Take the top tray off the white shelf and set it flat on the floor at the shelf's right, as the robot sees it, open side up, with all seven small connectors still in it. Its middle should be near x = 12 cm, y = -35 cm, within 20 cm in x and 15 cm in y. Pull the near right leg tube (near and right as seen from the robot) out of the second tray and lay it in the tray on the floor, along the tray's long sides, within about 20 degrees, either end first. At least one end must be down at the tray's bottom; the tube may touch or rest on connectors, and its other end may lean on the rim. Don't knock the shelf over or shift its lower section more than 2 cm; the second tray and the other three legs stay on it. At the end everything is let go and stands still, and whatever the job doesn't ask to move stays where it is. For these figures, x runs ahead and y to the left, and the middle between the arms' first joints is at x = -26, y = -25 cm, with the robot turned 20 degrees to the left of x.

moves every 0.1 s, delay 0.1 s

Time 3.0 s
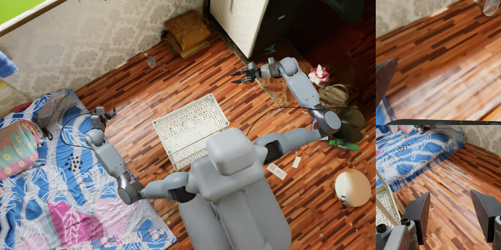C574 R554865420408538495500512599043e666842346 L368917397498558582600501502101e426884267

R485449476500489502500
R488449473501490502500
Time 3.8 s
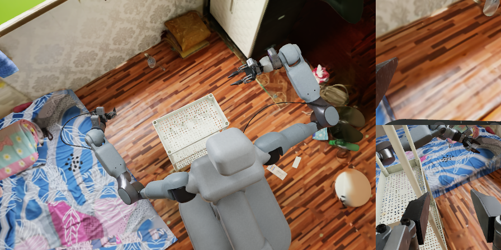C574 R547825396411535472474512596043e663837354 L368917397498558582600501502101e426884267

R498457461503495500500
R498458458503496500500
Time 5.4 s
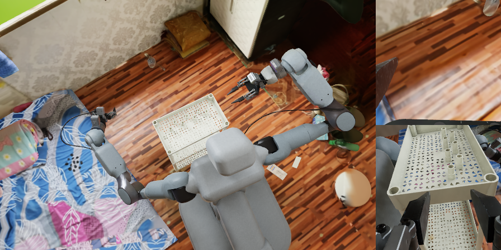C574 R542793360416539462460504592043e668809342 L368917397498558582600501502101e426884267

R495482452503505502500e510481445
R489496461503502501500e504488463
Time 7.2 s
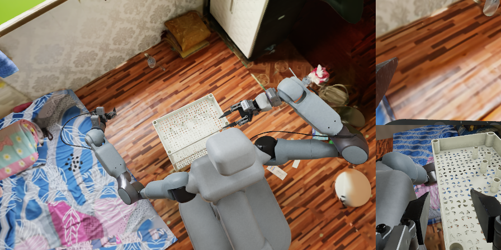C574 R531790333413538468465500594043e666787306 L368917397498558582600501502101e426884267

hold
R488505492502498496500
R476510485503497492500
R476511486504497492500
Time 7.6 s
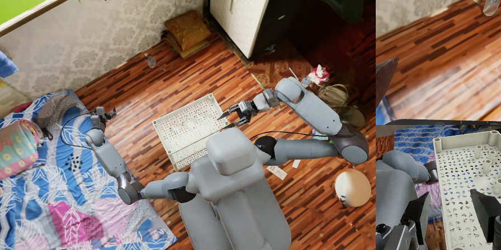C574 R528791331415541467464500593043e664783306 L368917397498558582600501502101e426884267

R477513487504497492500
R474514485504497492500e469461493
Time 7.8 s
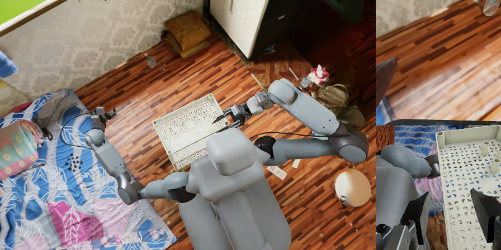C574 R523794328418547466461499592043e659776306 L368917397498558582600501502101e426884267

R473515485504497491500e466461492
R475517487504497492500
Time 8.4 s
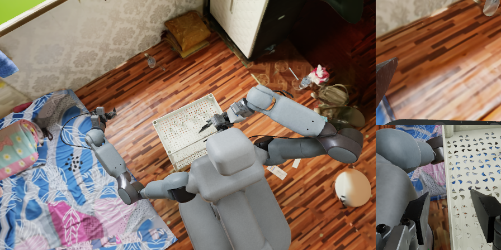C574 R510803320428560465456499590043e643759304 L368917397498558582600501502101e426884267

R494509496
R495508498
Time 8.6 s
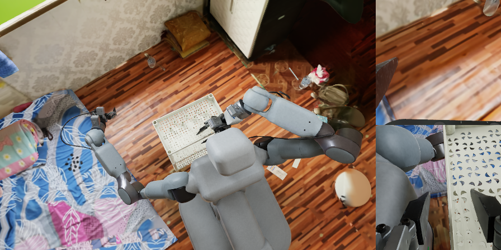C574 R508805319429561466456499590043e641757303 L368917397498558582600501502101e426884267

R496509498
R497508498
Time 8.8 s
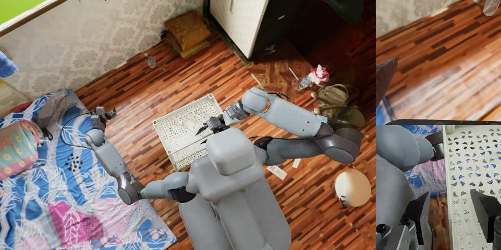C574 R507806319429562466456499590043e640757304 L368917397498558582600501502101e426884267

R497507498500500499500
R497507498
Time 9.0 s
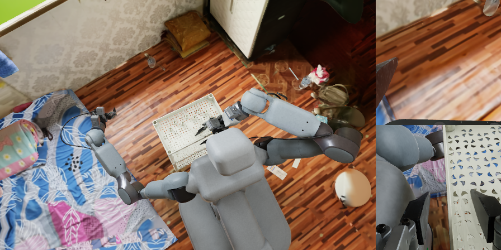C574 R507808318429562466456499590043e640756304 L368917397498558582600501502101e426884267

R496507498
R498505498
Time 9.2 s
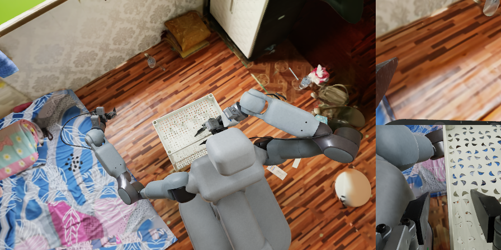C574 R506809318429562466456499590043e639756304 L368917397498558582600501502101e426884267

R499503499
hold
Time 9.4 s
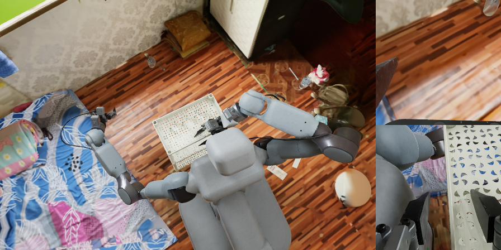C574 R506810318430562466456500590043e639755304 L368917397498558582600501502101e426884267

hold
hold
R500500500501500499460
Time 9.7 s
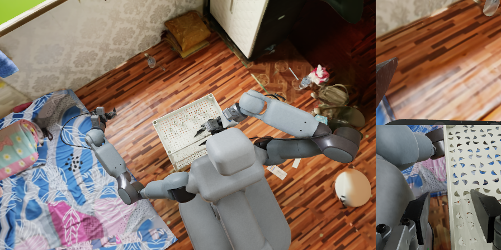C574 R506810318430562466456499590043e639755304 L368917397498558582600501502101e426884267

R500500500501500499460
R500499501500500500469
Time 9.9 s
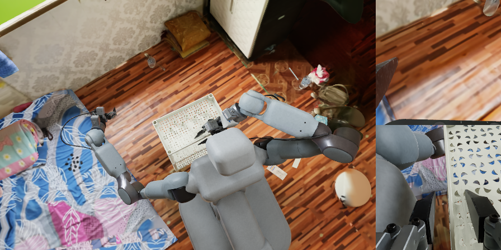C574 R506810317430563466456499590022e638755304 L368917397498558582600501502101e426884267

R500499501500500500488
hold
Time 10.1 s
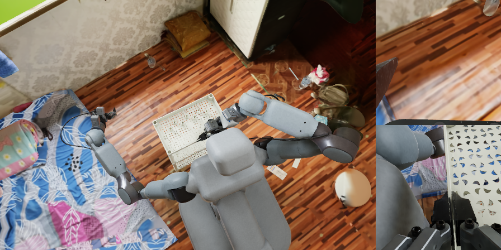C574 R506810317430563466456499590003e638755304 L368917397498558582600501502101e426884267

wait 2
R500496500
R500493500
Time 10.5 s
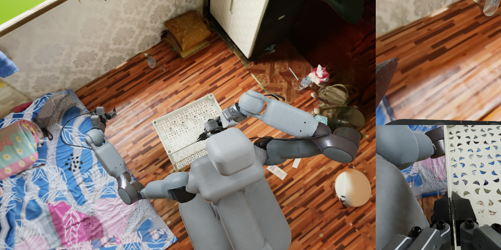C574 R506810318430563466456500590003e638755304 L368917397498558582600501502101e426884267

R499489500
R499487500
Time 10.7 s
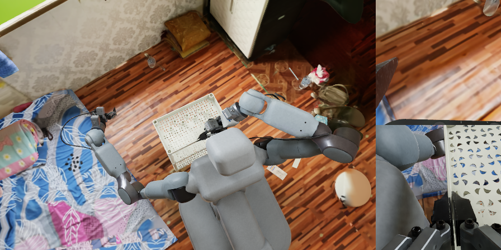C574 R506809318430563466456500590003e638755303 L368917397498558582600501502101e426884267

R499485500
R499484500
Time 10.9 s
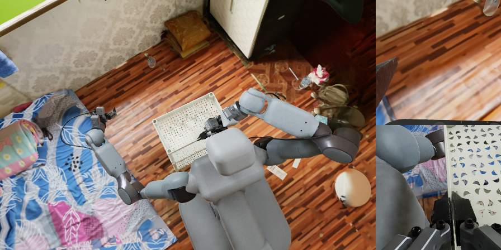C574 R506806318430563466456500590003e638755303 L368917397498558582600501502101e426884267

R499482500
R499480499
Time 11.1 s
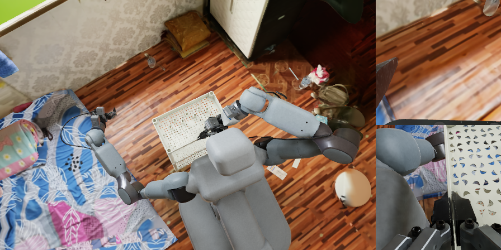C574 R506803318430563466456500590003e638755303 L368917397498558582600501502101e426884267

R499487499
R499495500
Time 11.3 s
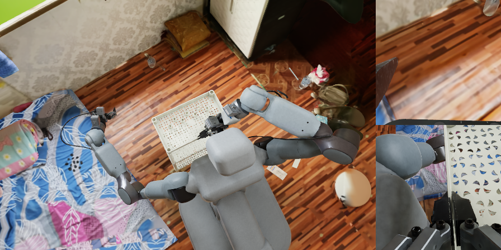C574 R506800318430563466456500590003e638755302 L368917397498558582600501502101e426884267

hold
hold
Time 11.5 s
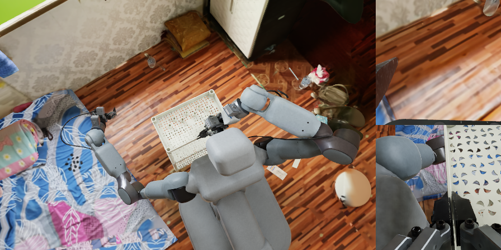C574 R506799318430563466456499590003e638755302 L368917397498558582600501502101e426884267

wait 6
R503498514
R506496529
R505495530
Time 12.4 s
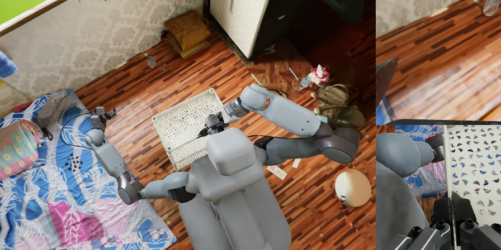C574 R507799321431564466455499589003e638754304 L368917397498558582600501502101e426884267

R505495529
R507495533500501501498
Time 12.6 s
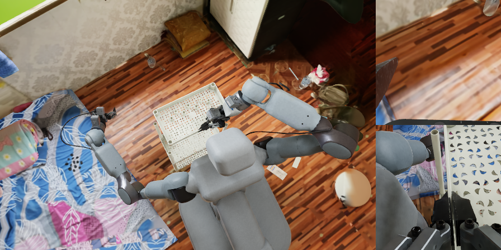C574 R508798327431563466455499589003e637754308 L368917397498558582600501502101e426884267

R506494537
R506494536499502501498e504503525
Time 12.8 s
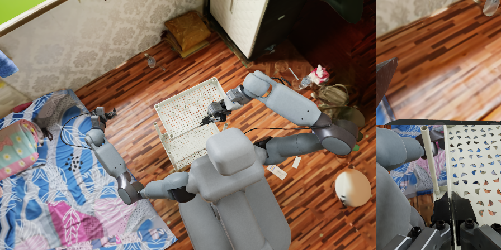C574 R509798334430563467456499590003e637754311 L368917397498558582600501502101e426884267

R507495537499503500498e505505526
R507494535
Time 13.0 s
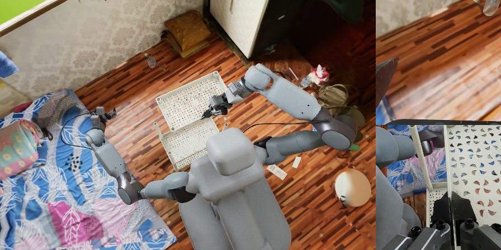C574 R511797341430563467457499590003e637754316 L368917397498558582600501502101e426884267

R507495535500503501498
R508496537500504501498
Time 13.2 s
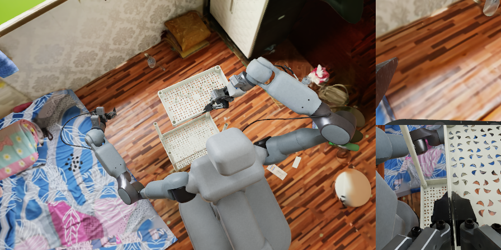C574 R512796348429563468459499591003e638755320 L368917397498558582600501502101e426884267

R508497536500503500498e504506521
R508500536500503500498e505508524
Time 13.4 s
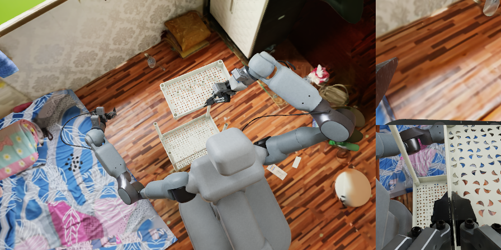C574 R514795355429563470461499592003e638755323 L368917397498558582600501502101e426884267

R508500536499504501498
R509501534499504501498
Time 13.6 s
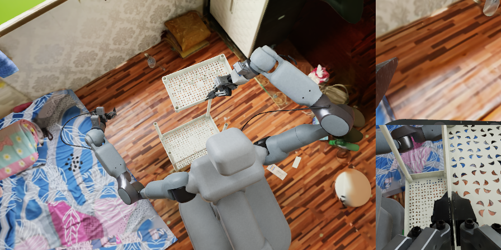C574 R515796362428563472463499593003e638757327 L368917397498558582600501502101e426884267

R510506535500504501498
R511510534500504500498
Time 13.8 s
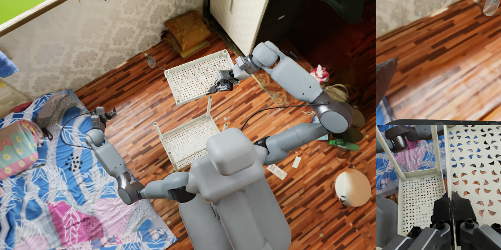C574 R517796369427563474465499594003e638757330 L368917397498558582600501502101e426884267

R511512533499504500498e507511518
R511517530499504501498e510515519
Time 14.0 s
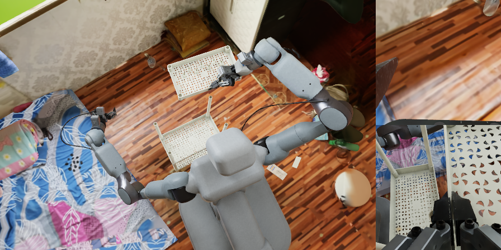C574 R519798376426563476468499595003e639758333 L368917397498558582600501502101e426884267

R510521528500504501498
R510523524500503500498
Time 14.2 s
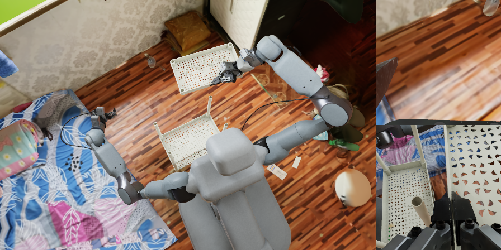C574 R521802382425563478471499596003e641761336 L368917397498558582600501502101e426884267

R510527520
R511531519499502500498e512518516
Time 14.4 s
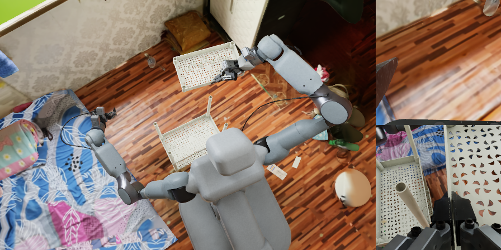C574 R523806387425563479472498596003e642763338 L368917397498558582600501502101e426884267

R510532517e514521516
R509532512499501500498
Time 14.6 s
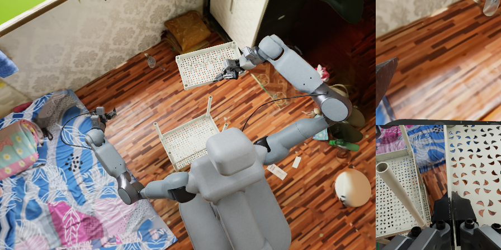C574 R526813391425563481474499596003e644766341 L368917397498558582600501502101e426884267

R508533510
R509534510499501500498
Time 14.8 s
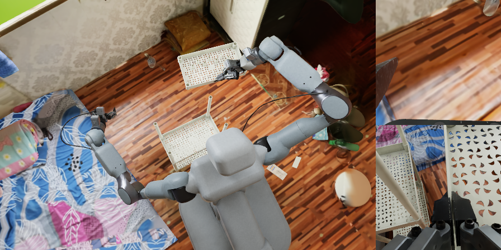C574 R528819394425563481474498597003e646770344 L368917397498558582600501502101e426884267

R509535509e512520511
R508536508e513522511
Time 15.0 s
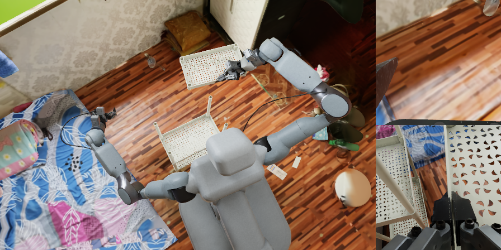C574 R530825396425563482475499597003e648772346 L368917397498558582600501502101e426884267

R507535506500501500498
R507534505
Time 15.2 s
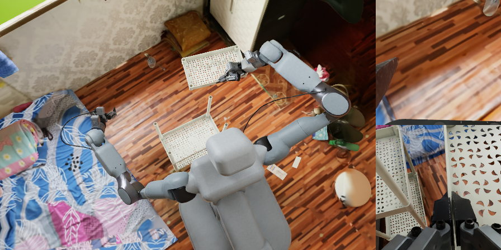C574 R531832398424563482476499597003e650777348 L368917397498558582600501502101e426884267

R508536504
R508536504e509521509
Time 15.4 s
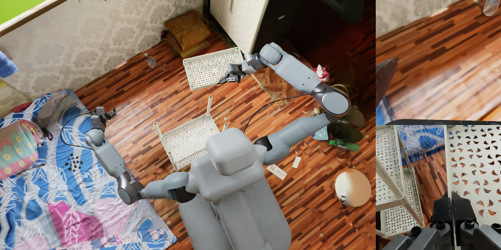C574 R533839400424563483476498597003e651780349 L368917397498558582600501502101e426884267

R508536503e510524509
R506535503499501501498
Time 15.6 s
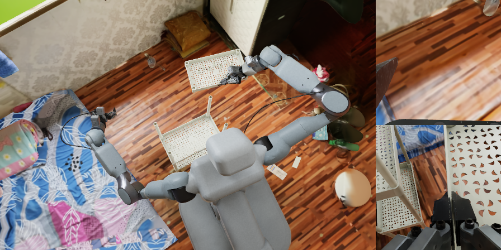C574 R535847401425564483476498597003e653783351 L368917397498558582600501502101e426884267

R506534502
R507536501
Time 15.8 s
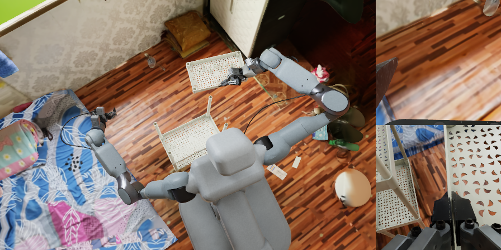C574 R536853402424563483477498597003e654787352 L368917397498558582600501502101e426884267

R507537501499501500498
R508536501e508522505
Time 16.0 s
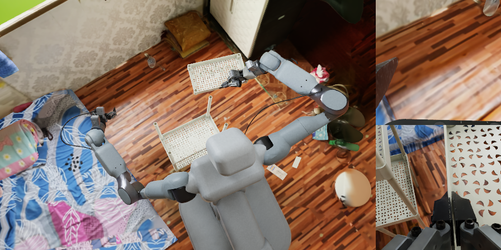C574 R538860403424563484478498597003e655790353 L368917397498558582600501502101e426884267

R508536500499501500498e509524504
R506535501499502501498
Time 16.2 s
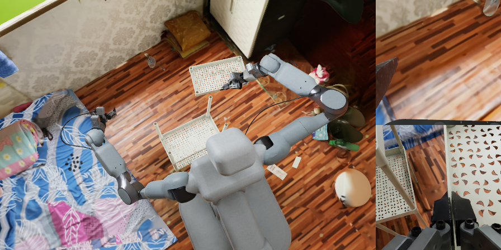C574 R540868404424563484478499598003e657794354 L368917397498558582600501502101e426884267

R506534500
R507536499499502500498
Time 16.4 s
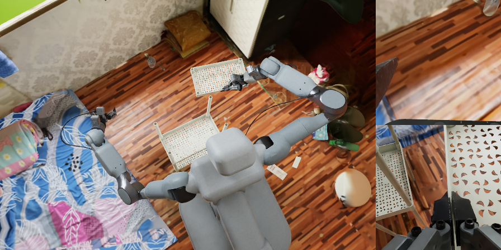C574 R541874404424563485480498598003e658798355 L368917397498558582600501502101e426884267

R508537500500503500498
R508536499500503500498e506521501
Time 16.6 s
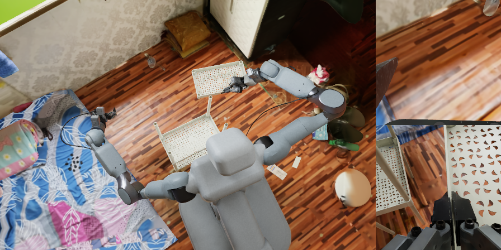C574 R543882405423563487481498598003e658800356 L368917397498558582600501502101e426884267

R507536497499503500498e506522501
R506534498499503500498
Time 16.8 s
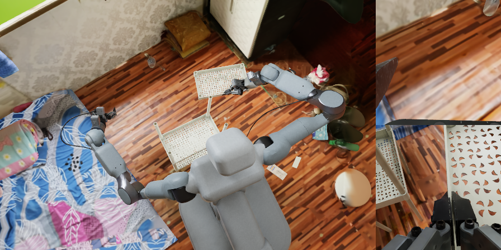C574 R545889405423563488484498599003e659804356 L368917397498558582600501502101e426884267

R506533498499503500498
R507535499500504500498
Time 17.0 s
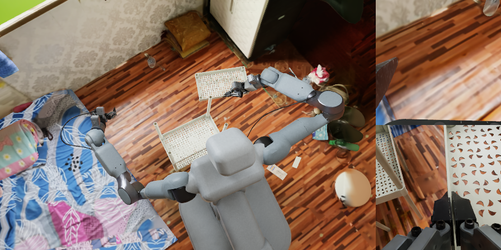C574 R546896405423563490486499599003e660807357 L368917397498558582600501502101e426884267

R509537498500505500498e505518499
R509536497499505500498e505518499
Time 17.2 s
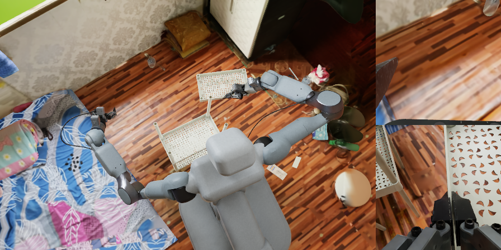C574 R547903405423563493489498599003e660809357 L368917397498558582600501502101e426884267

R507534498499506501498
R507534498500506501498
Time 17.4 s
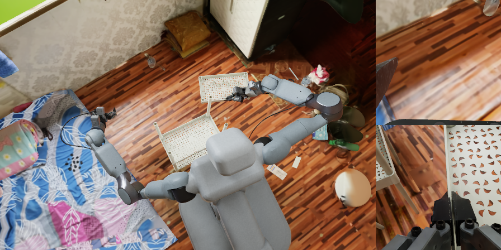C574 R549910405423563495493499600003e661812357 L368917397498558582600501502101e426884267

R509536496500506500498
R509536495499507500498
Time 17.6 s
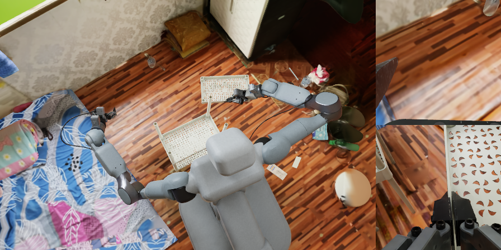C574 R551917405422562499498498600003e660813358 L368917397498558582600501502101e426884267

R509537494499508500498e499511504
R508536494499508500498e498511505
